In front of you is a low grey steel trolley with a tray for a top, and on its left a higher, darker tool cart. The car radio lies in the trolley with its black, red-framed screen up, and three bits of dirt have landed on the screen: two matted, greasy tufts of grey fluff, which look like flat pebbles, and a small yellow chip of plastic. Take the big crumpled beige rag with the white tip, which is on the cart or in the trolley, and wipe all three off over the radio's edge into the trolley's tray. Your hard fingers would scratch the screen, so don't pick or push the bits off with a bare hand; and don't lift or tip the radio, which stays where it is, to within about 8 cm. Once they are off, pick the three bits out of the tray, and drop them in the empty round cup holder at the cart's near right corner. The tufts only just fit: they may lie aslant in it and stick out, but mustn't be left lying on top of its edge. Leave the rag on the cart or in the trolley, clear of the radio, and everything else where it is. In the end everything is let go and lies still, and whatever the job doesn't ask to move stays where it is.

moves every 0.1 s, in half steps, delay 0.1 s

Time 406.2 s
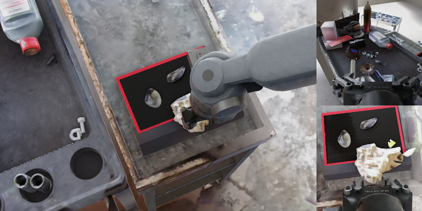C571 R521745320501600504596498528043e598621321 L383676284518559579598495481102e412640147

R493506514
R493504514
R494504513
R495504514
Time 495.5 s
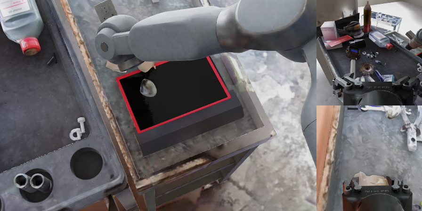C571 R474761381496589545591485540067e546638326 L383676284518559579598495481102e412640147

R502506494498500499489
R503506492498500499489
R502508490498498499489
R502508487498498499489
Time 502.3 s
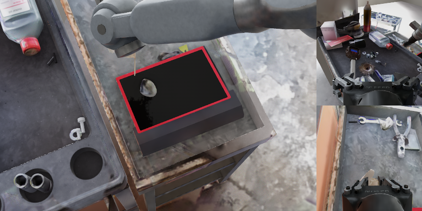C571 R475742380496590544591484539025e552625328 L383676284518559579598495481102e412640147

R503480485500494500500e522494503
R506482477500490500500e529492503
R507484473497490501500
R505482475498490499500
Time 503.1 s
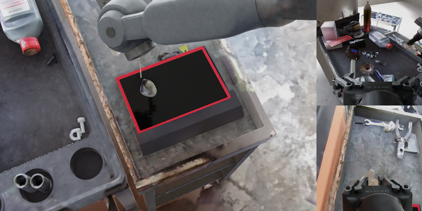C571 R476735374492589544586484549025e559620329 L383676284518559579598495481102e412640147

R509490472500490500500e529494501
R508496481500494500500e522504500
R505498479497494501500
R505496479497492501500
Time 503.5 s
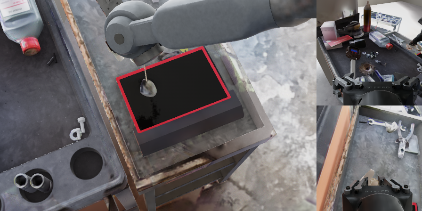C571 R477734370489589544583484553025e563619329 L383676284518559579598495481102e412640147

R505492479498492499500
R506494480498494499500
R508496481500494500500
R509496484500494500500
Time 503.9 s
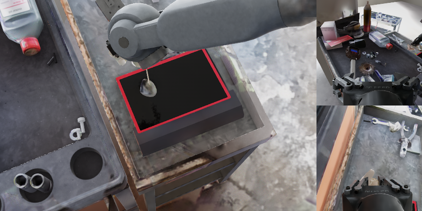C571 R478732367487589543581484557025e565617329 L383676284518559579598495481102e412640147

R507498486
R505498486498496499500
R506498487498494499500
R505498489
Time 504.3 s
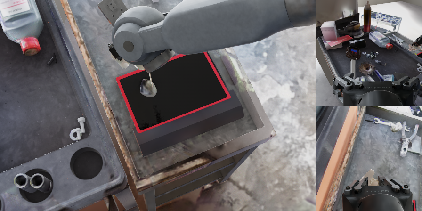C571 R478731365486589542579484560025e567616329 L383676284518559579598495481102e412640147

R508498489500496500500
R506498487
R506500487498496499500
R505498489
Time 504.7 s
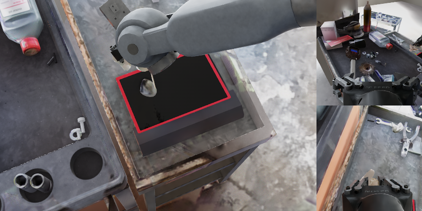C571 R479730364485589542577484561025e568615328 L383676284518559579598495481102e412640147

R506498487498496499500
R506498487500496500500
R506500487500494500500
R506500487
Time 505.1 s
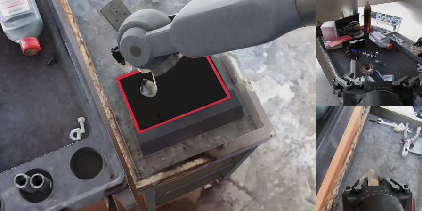C571 R479729362484589542576484563025e569614328 L383676284518559579598495481102e412640147

R507500490
R505502493
R503502495498500499504
R504502498
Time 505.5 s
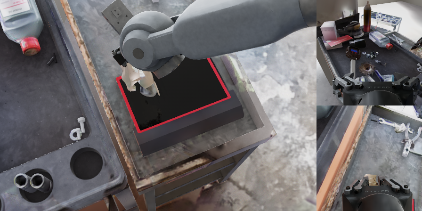C571 R480729361483589542575484564023e570613328 L383676284518559579598495481102e412640147

R504502498
hold
hold
hold
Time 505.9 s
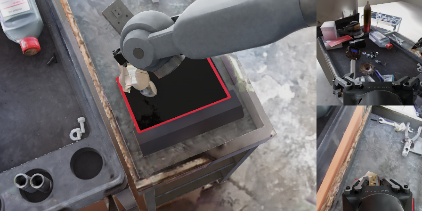C571 R480729361484590541575484564023e570613328 L383676284518559579598495481102e412640147

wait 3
R502502490500488500500
R505502479500474500500
R511502474500468500500
R511502471500466500500
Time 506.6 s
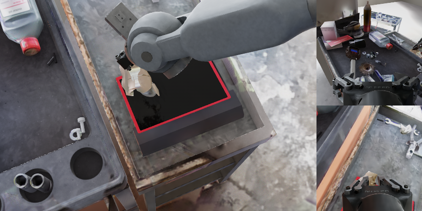C571 R481729358477590538564485575023e573612328 L383676284518559579598495481102e412640147

R508502481500478500500
R508502481500478500500
R505500475500470500500e506468495
R508502481499478497500e498468496
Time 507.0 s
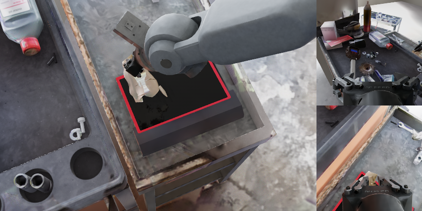C571 R482730353470590532549485586023e577608327 L383676284518559579598495481102e412640147

R509500484501478498500
R504500476502470501500
R510502482500478500500
R508500481500478500500e495472494
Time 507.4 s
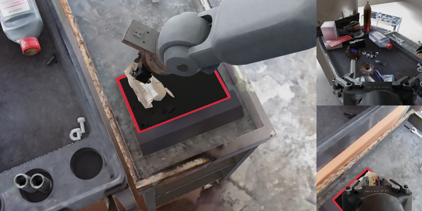C571 R483730349465590527534485593023e578604325 L383676284518559579598495481102e412640147

R507500476500470500500e492466494
R507502483501478498500
R507502483501478498500
R504500473500470500500
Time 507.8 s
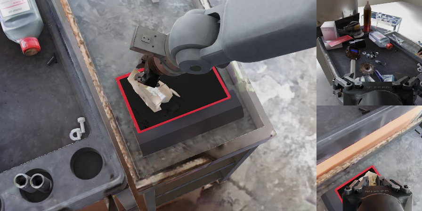C571 R484730345461590521519485597023e578600325 L383676284518559579598495481102e412640147

R505500482500478500500
R507502486500480500500
R505502482502476501500
R507502483503476499500
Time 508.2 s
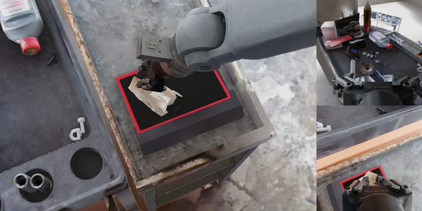C571 R485730341458590514501485599023e578597324 L383676284518559579598495481102e412640147

R504500483500478500500
R504500483500480500500
R504500491500482500500
R502500490500482500500e506504499
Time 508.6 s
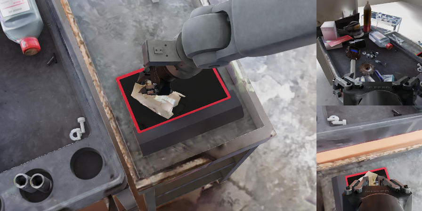C571 R487730337456590506484485598023e578596323 L383676284518559579598495481102e412640147

R501500496503488499500e509506501
R501500496502492501500
R498500492500490500500
R501500488500488500500
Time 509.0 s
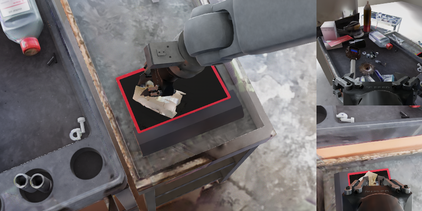C571 R487731335456590504477485596023e579596323 L383676284518559579598495481102e412640147

R500500493502488501500
R503500492500488500500
R503502492500488500500
R499500497502490501500
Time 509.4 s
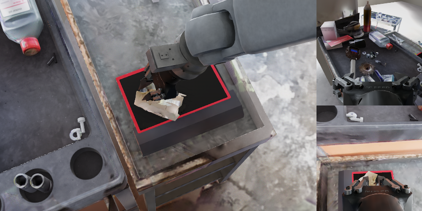C571 R488731333456590500468485594023e578595323 L383676284518559579598495481102e412640147

R501500496500490500500
R502500494500490500500e506506502
R501500496502488501500e507508500
R500500493500488500500
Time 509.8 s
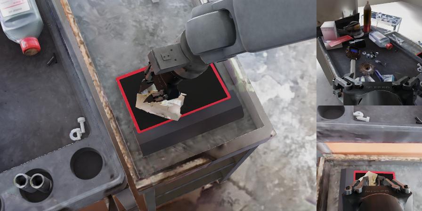C571 R488731331456590496461485591023e578595323 L383676284518559579598495481102e412640147

R498500492500488500500
R497500498502494501500
hold
hold
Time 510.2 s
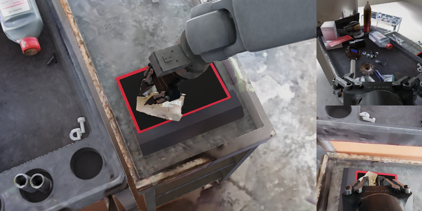C571 R488731330456590494457485589023e578596323 L383676284518559579598495481102e412640147

hold
hold
R499512502505490493500
R499524502509480487500
R496522502507484490500
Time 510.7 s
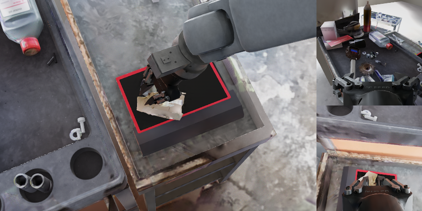C571 R488733330460592494450484585023e575596324 L383676284518559579598495481102e412640147

R498522503507486490500e478516507
R499528504509482487500e476522510
R492524502510480490500
R491524503510480490500
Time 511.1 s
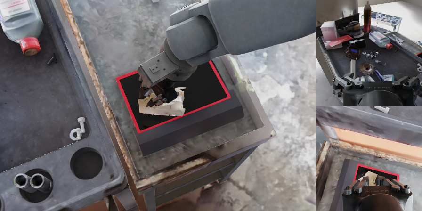C571 R488737331467594495441483579023e569598325 L383676284518559579598495481102e412640147

R497528505510478485500
R497524505509482487500e482528509
R496522509505490493500e508542510
R489522512500498500500
